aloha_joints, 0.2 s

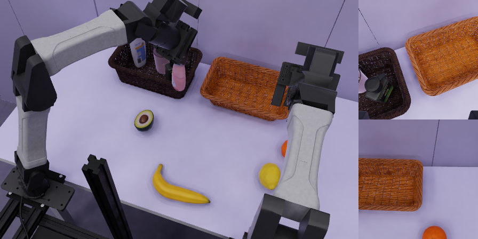R joints 0 72 72 -41 -1 -1, 341 -297 287, 76 2 -65, 3 -100 0, 74. L joints -35 110 109 -46 -9 -10, 411 36 259, 64 -26 -73, -37 -93 0, 28. Camera -271 -223 982, 55 21 -81, 35 -94 -1
[-0.614, 1.919, 1.907, -0.811, -0.154, -0.173, 0.38, 0.005, 1.261, 1.265, -0.711, -0.016, -0.012, 1.00]

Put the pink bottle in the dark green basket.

[-0.454, 1.788, 1.840, -0.862, -0.146, -0.152, 0.00, 0.005, 1.261, 1.265, -0.711, -0.016, -0.012, 1.00]
